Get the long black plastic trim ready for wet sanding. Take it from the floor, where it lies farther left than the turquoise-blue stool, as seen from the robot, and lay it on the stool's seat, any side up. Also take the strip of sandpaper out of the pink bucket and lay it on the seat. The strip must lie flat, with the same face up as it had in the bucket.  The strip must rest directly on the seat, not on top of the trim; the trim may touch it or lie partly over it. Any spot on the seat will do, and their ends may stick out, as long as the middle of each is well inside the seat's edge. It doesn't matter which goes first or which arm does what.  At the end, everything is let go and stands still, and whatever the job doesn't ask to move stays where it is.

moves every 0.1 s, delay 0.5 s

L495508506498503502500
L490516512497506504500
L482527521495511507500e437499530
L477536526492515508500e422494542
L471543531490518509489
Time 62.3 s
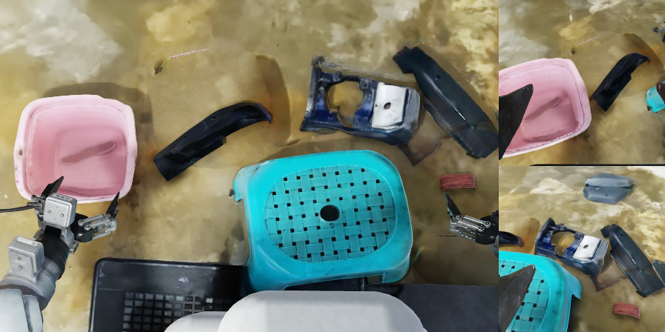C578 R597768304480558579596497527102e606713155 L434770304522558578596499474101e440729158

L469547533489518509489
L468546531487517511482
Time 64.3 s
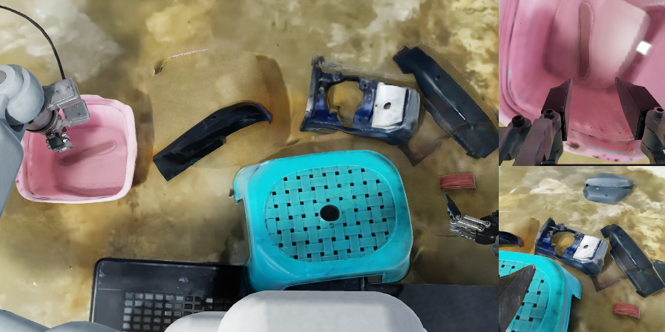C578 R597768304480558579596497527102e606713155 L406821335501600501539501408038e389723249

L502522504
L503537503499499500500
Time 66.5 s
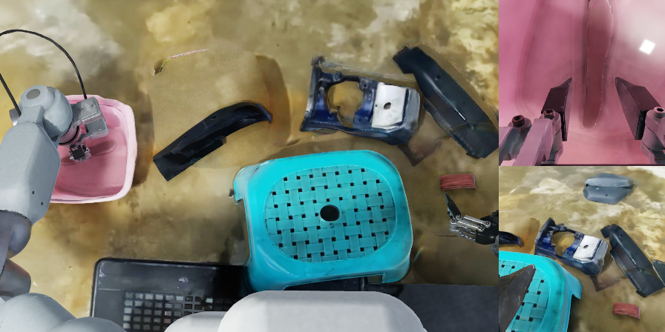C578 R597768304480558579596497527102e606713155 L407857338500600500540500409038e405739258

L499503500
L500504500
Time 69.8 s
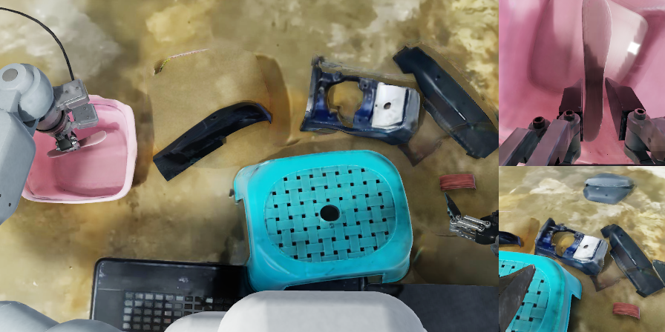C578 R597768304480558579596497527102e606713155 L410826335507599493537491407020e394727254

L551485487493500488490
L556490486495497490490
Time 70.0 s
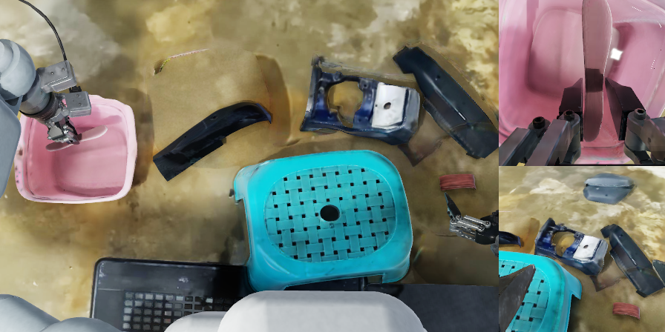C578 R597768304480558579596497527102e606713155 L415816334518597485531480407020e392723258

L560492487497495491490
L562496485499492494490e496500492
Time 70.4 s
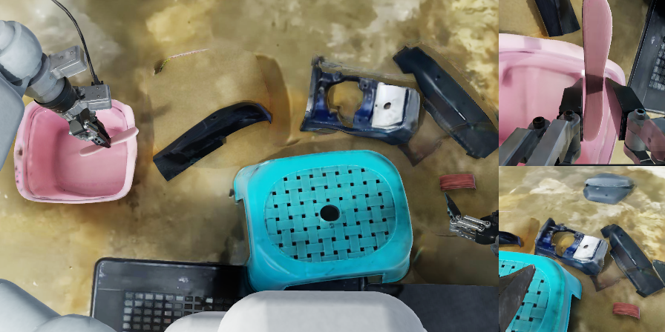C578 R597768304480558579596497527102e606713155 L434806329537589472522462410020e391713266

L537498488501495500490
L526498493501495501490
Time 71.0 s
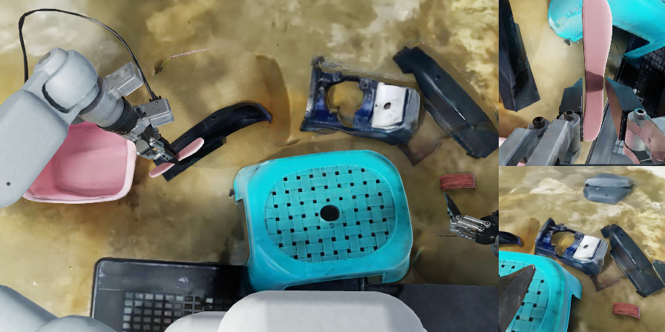C578 R597768304480558579596497527102e606713155 L468804321551583477533457416020e390713263

L526499492502495506490
L527499491501495507490e514471528
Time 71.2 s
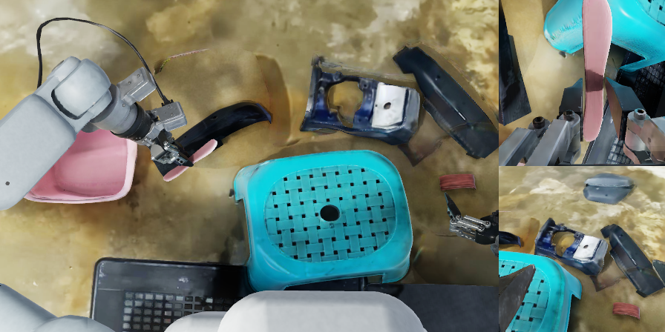C578 R597768304480558579596497527102e606713155 L474804320552583480537457417020e389708265

L527499492502495507490
L526499492502495508490
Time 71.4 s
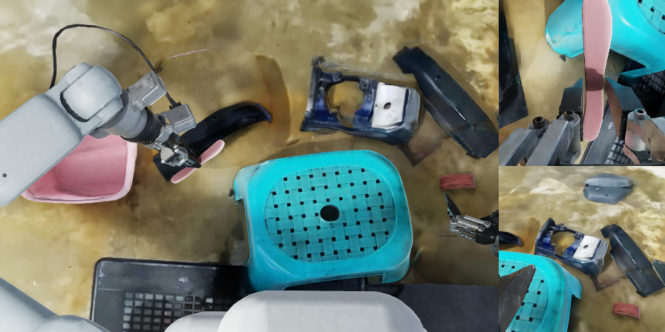C578 R597768304480558579596497527102e606713155 L478804319550585483542459419020e388701269

L527499491501495508490e521489527
L528499492502496508490
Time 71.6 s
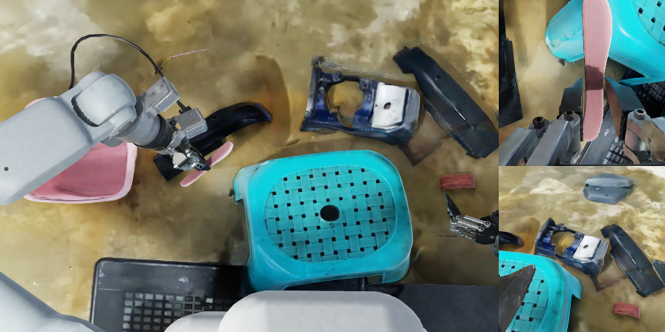C578 R597768304480558579596497527102e606713155 L483804318548587487548462421020e390695273

L526501493502496509490
L529501492501495509490
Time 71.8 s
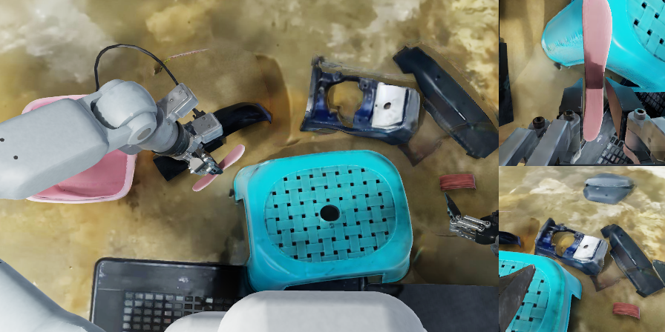C578 R597768304480558579596497527102e606713155 L488804316544589490553465423020e393690279

L532501492501495509490e543492536
L534503492501495510490e555487541
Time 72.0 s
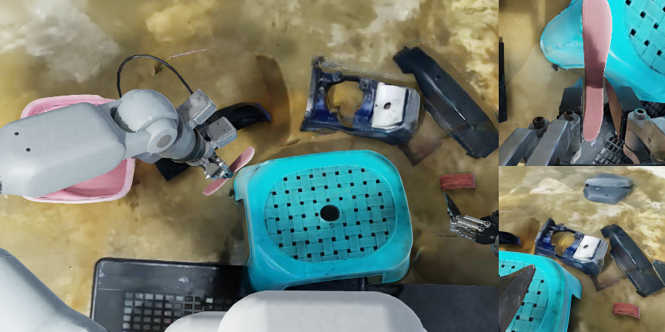C578 R597768304480558579596497527102e606713155 L494805314539592493559469425020e396689283

L531505495502496513490
L531509496502496513490
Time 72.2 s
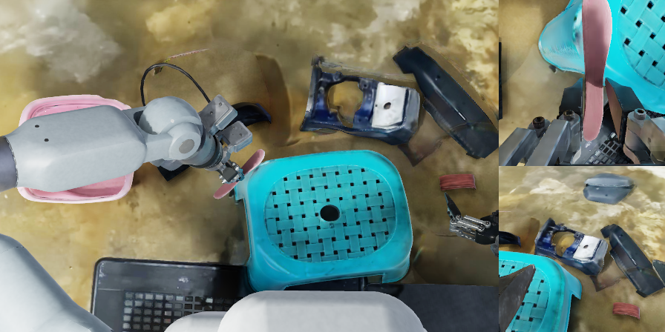C578 R597768304480558579596497527102e606713155 L499805313532595496564475428020e401688289

L532512496501495513490
L528516496500496510490e555512516
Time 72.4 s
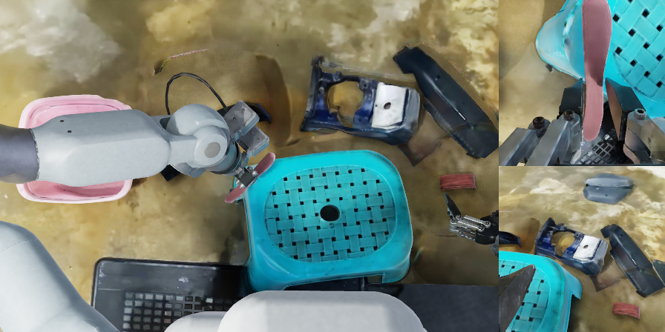C578 R597768304480558579596497527102e606713155 L505806311526596497569479431020e409689295

L523519499501497507490
L511518502501498504490
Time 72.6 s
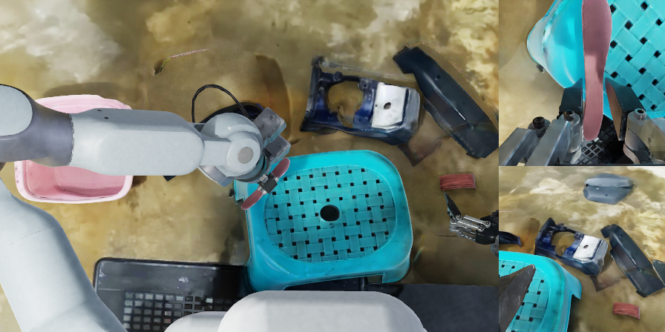C578 R597768304480558579596497527102e606713155 L512806308518598498573485433020e420687303

L505517501
L499510503e497513497
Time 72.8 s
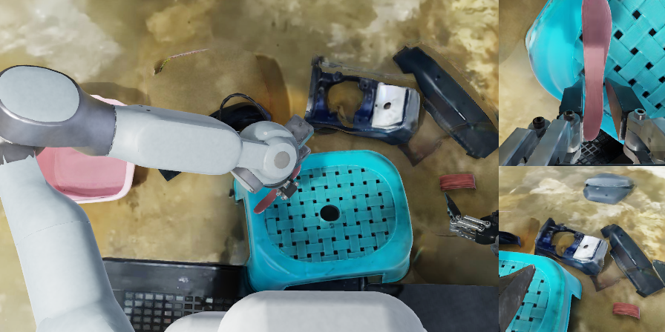C578 R597768304480558579596497527102e606713155 L518809307508600499576493436020e433688309

L499503502e496508498
L501499501
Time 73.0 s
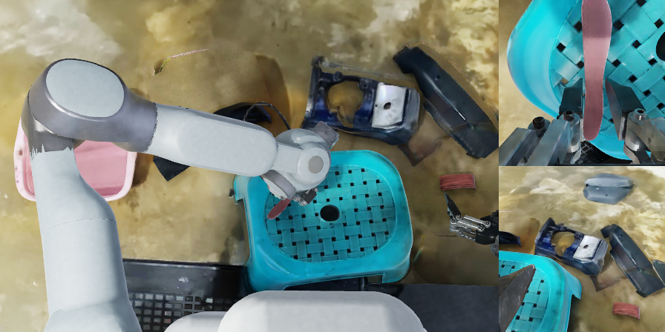C578 R597768304480558579596497527102e606713155 L524812305502600500578498437020e444691312

hold
hold
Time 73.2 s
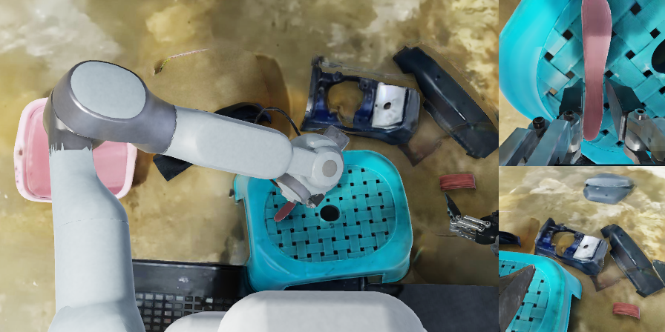C578 R597768304480558579596497527102e606713155 L526815305500600500578500438020e449694312

L501500502
hold
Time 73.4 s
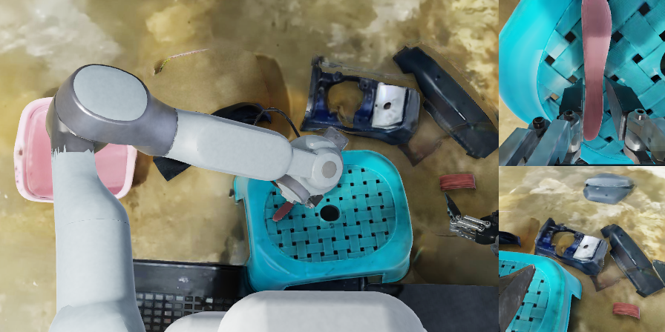C578 R597768304480558579596497527102e606713155 L526817305499600500578501438020e449696312

hold
hold
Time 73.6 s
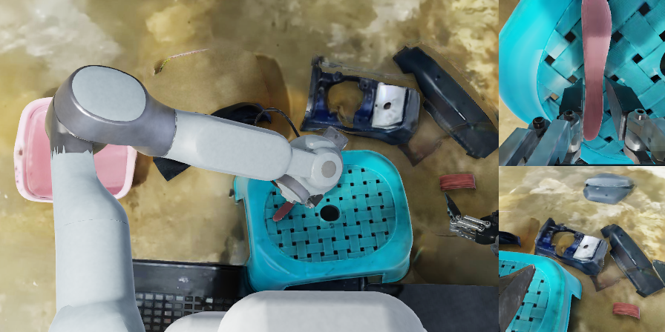C578 R597768304480558579596497527102e606713155 L526817305499600500579501438020e448696312

hold
L500500500500500500514
L500500500500500500514
L500500500500500500511
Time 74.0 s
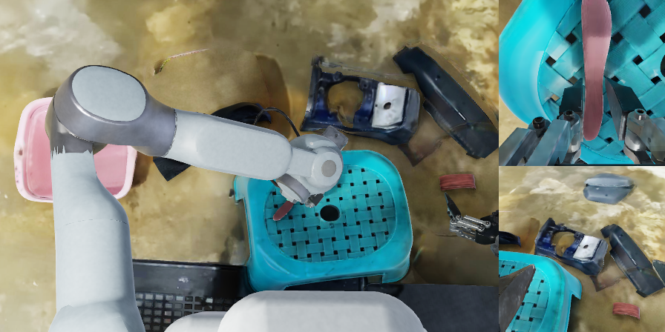C578 R597768304480558579596497527102e606713155 L526817305499600500579501438020e448696312

hold
hold
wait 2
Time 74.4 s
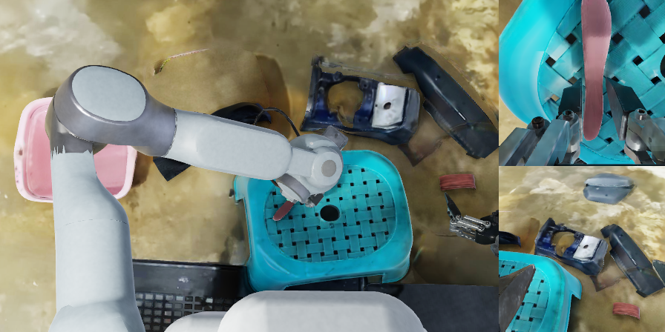C578 R597768304480558579596497527102e606713155 L526817305499600500579501438025e448696312

L500488500
L499477500
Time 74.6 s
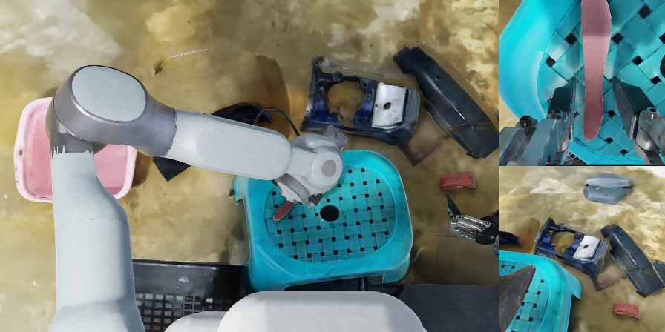C578 R597768304480558579596497527102e606713155 L526817305499600500579501438032e448696312

L486475512503501496512
L471481521506501493512e450486489
L455493529508501493525e438490480
L451502530508502492519
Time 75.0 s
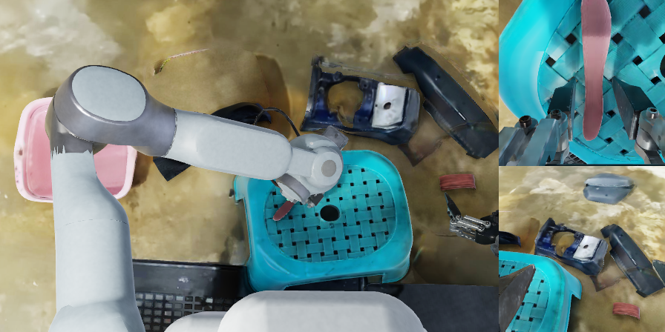C578 R597768304480558579596497527102e606713155 L526817305499600500579501438032e448696312

L445509532508503493529
L445511532508503494520
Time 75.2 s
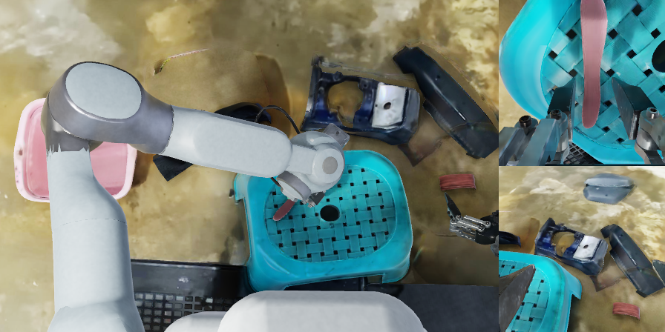C578 R597768304480558579596497527102e606713155 L525812306501600501579500438034e445693312

L446514531505505497529e467487479
L447518533503506500520e481485487
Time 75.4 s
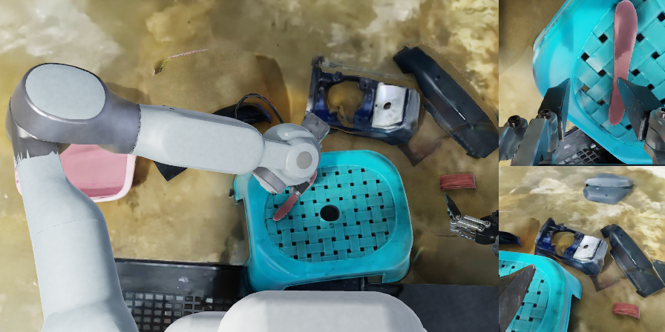C578 R597768304480558579596497527102e606713155 L518809313506600506578499438045e434690309

L449525536501507504519
L451532533498508506510
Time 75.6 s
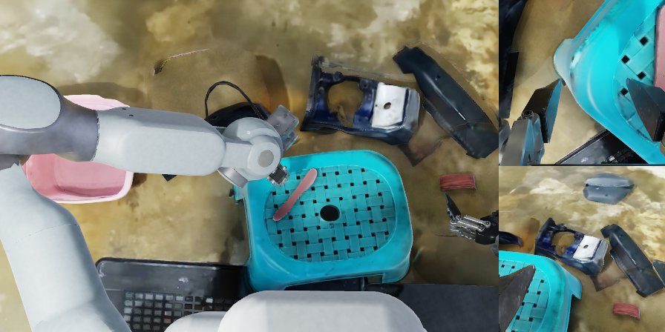C578 R597768304480558579596497527102e606713155 L509810320513598513577498436061e421689303

L463537528497508507506
L471540522495507507500e534506523
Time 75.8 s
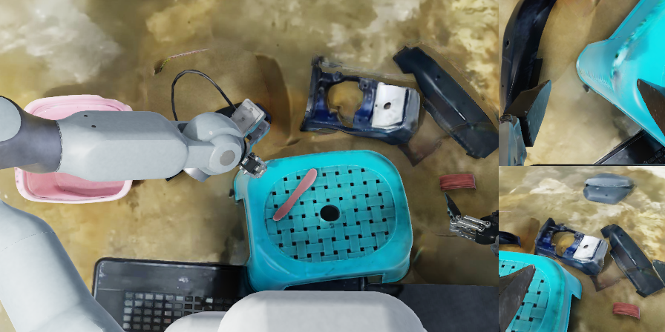C578 R597768304480558579596497527102e606713155 L498812326518597517574498433078e412688298

L483538512495506506500e538507523
L485533513497505507500
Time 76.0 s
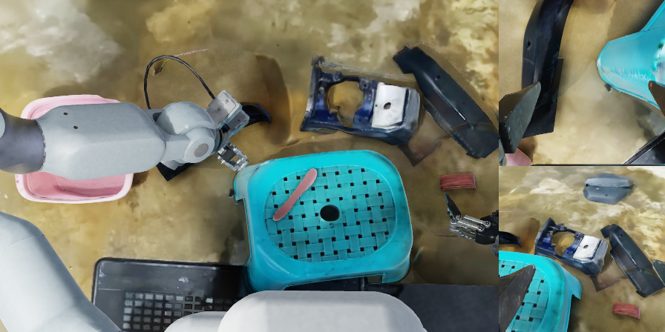C578 R597768304480558579596497527102e606713155 L489816333519597517570499428093e409686296

L491526507498503504500
L495520503499501502500
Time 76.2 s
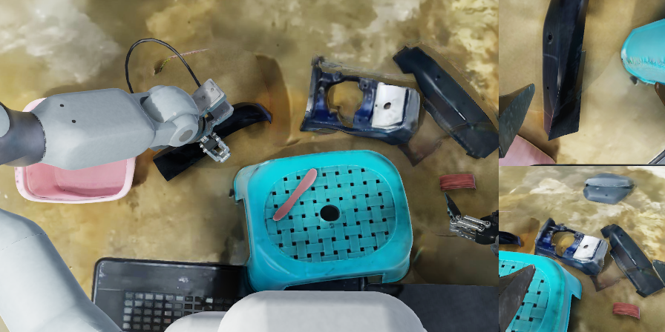C578 R597768304480558579596497527102e606713155 L481823339517598514565500424100e411686298

L495510501e511502505
L498504500e508498504
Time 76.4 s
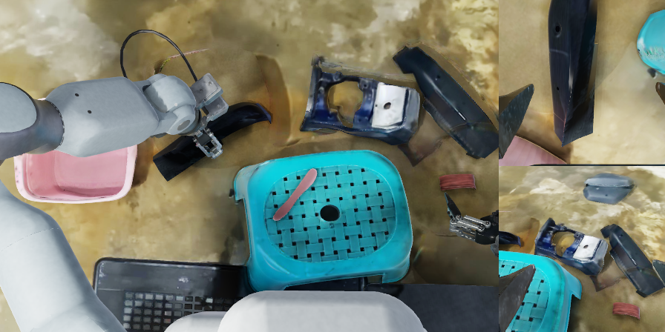C578 R597768304480558579596497527102e606713155 L477831342514599509561499420101e418688302

L498500502
L498499503
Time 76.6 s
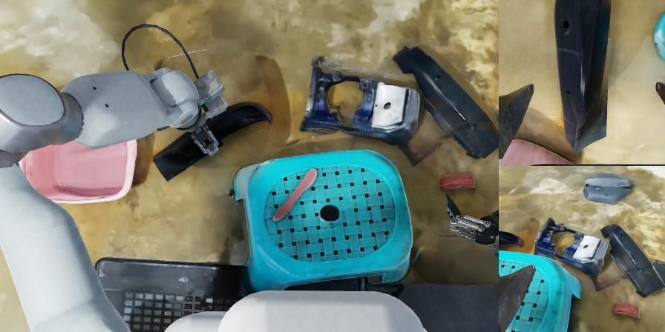C578 R597768304480558579596497527102e606713155 L476837344511599507558499418101e424690305

L499499501
hold
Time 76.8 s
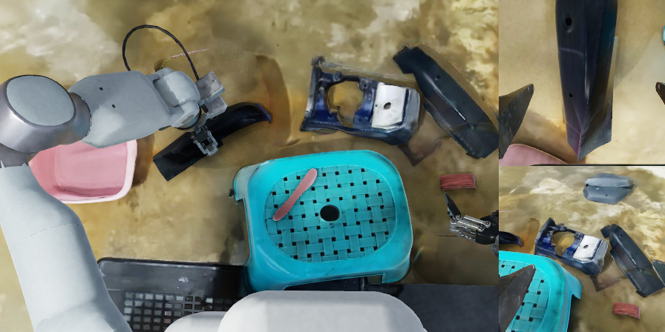C578 R597768304480558579596497527102e606713155 L475840344510599506558499418101e426692306

hold
hold
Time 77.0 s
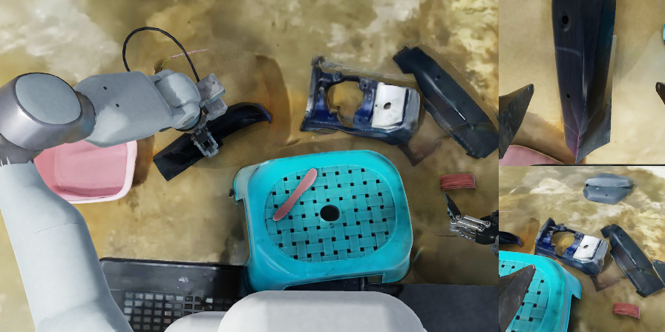C578 R597768304480558579596497527102e606713155 L475841344509599505558499418101e427692306

hold
L501509504
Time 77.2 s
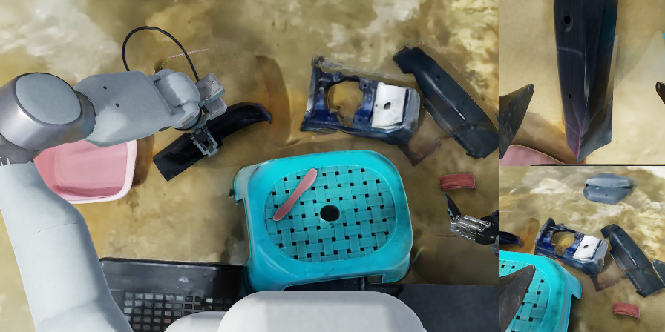C578 R597768304480558579596497527102e606713155 L475841344509599506558499418101e427692306

L503519508
L502527507500498501500
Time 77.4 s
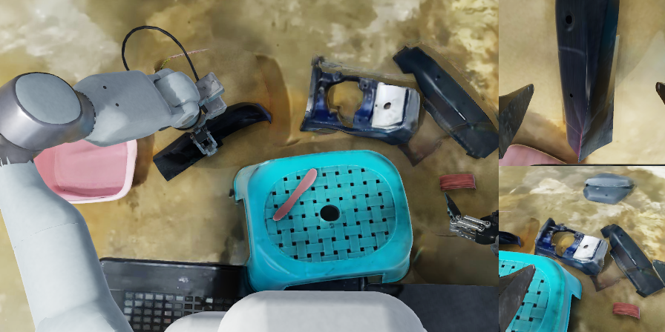C578 R597768304480558579596497527102e606713155 L474841345509599506558499418101e428692306

L501529505
L502529504
L502529503
L500524502
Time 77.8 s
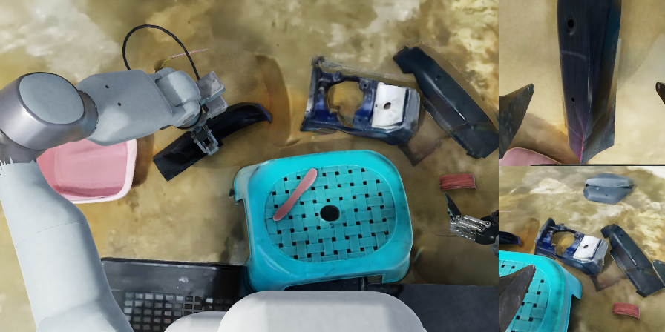C578 R597768304480558579596497527102e606713155 L475842346509599506557500418101e429693307

L499519501
L499511501500499500460
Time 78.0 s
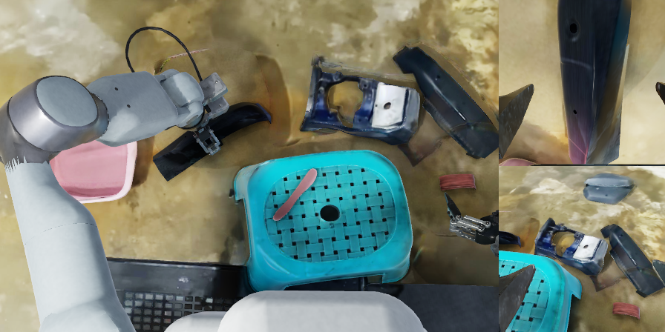C578 R597768304480558579596497527102e606713155 L476848347508599506558500419101e432698307

L499504500500499500460
L500501500500500500460
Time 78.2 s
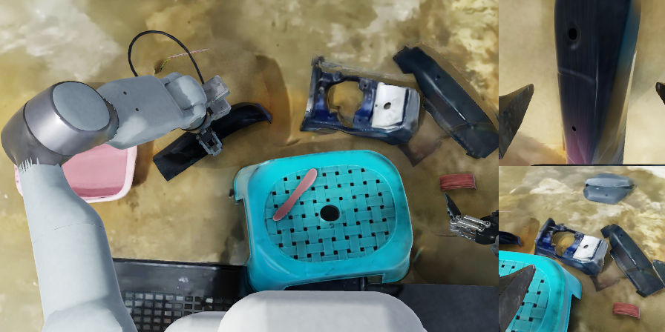C578 R597768304480558579596497527102e606713155 L476854348509599506558500419101e435703307

L500501500500500500460
L500501500500500500460
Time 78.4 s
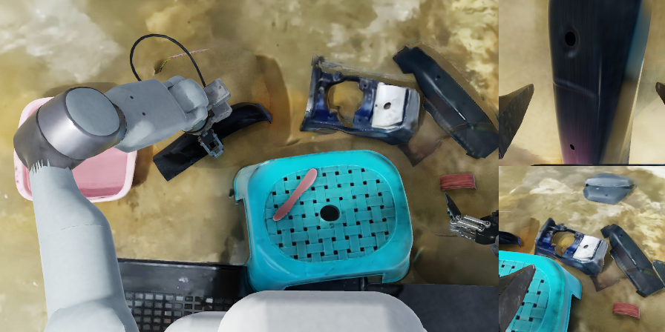C578 R597768304480558579596497527102e606713155 L477858348509599506559500419101e437706307

L500501500500500500460
hold
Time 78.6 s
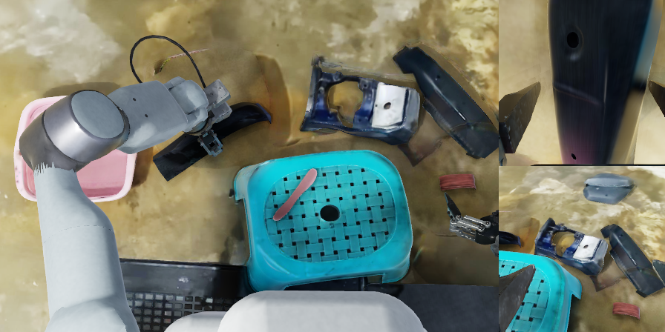C578 R597768304480558579596497527102e606713155 L476860348508599506559500419082e438708306

hold
hold
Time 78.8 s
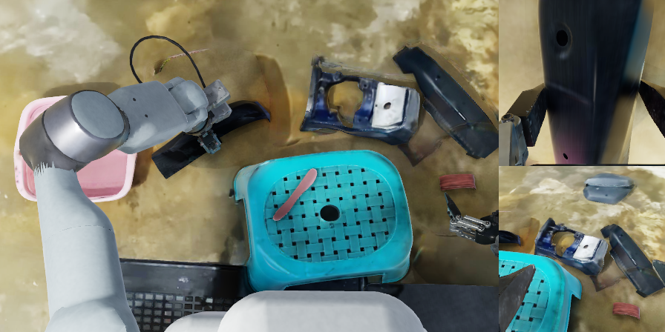C578 R597768304480558579596497527102e606713155 L476860348508599506559500419073e438708306

hold
L501489499
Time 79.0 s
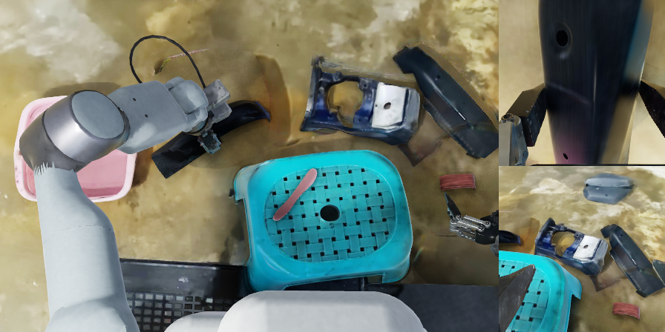C578 R597768304480558579596497527102e606713155 L476860348508599506559500419073e438708306

L502479498
L503462498
L504451498
L508442495502497498490
L511438493503494496490
L520440483503494496490
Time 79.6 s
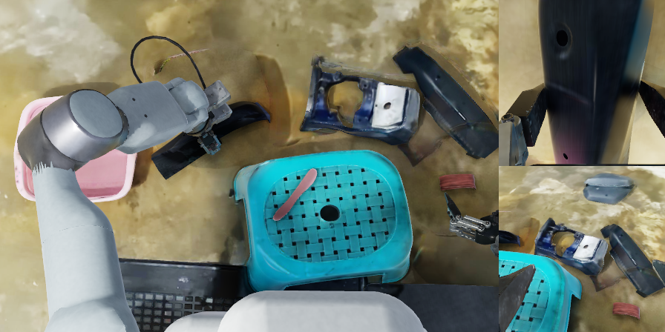C578 R597768304480558579596497527102e606713155 L476858347508600506559500419073e437706307

L528444477505495497490
L539453467504497498490e494470497
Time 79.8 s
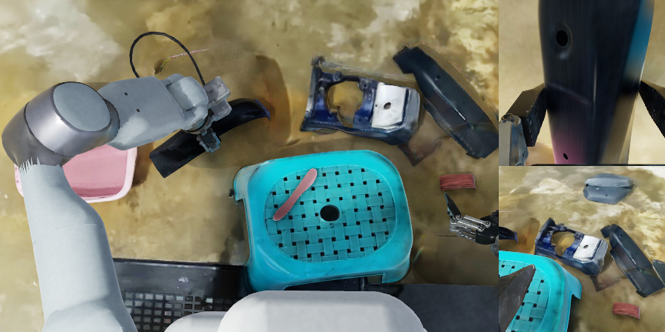C578 R597768304480558579596497527102e606713155 L476850347507600506559501419073e433700307

L543461462503497498490e505475503
L546469460502498499490
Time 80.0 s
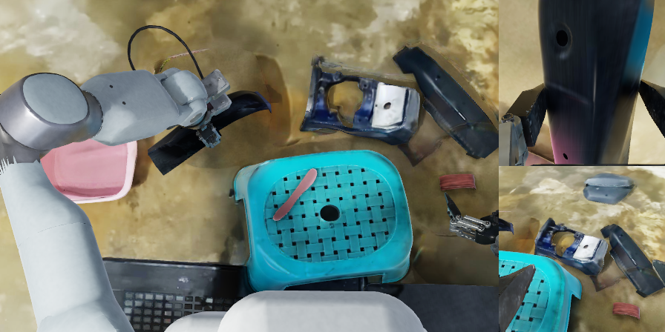C578 R597768304480558579596497527102e606713155 L477838347508599509562502422073e428691306

L546476458501498500490
L550481458501499500490
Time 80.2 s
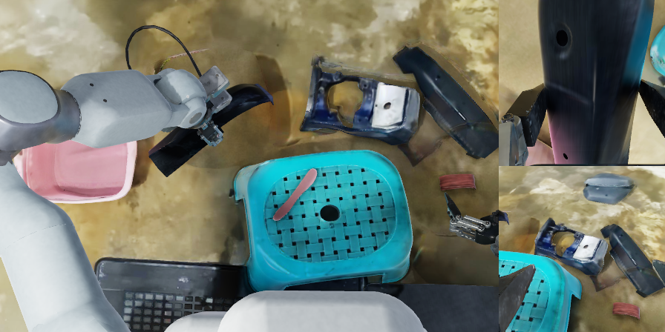C578 R597768304480558579596497527102e606713155 L480827344509599513566504425073e422684304

L550485457499499500490
L550490455497499501490
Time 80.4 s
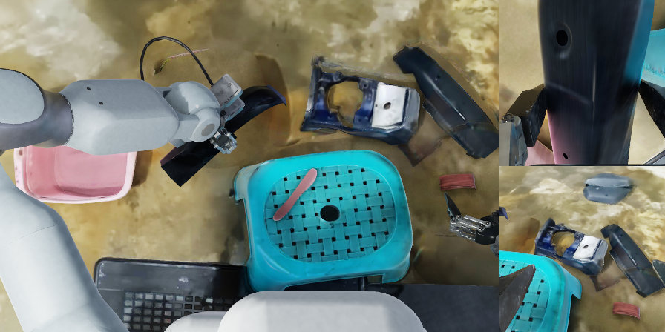C578 R597768304480558579596497527102e606713155 L487818338510598516569505428073e421679304

L550491458497498500490
L548494459495498499490e530528508
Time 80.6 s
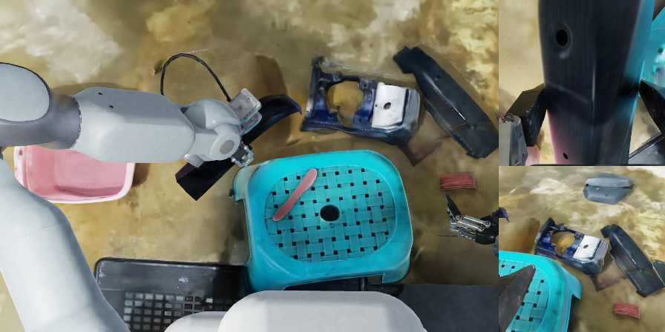C578 R597768304480558579596497527102e606713155 L496813330509598518571506430073e424677305

L545497461494498500490e526536504
L541502465494497499490
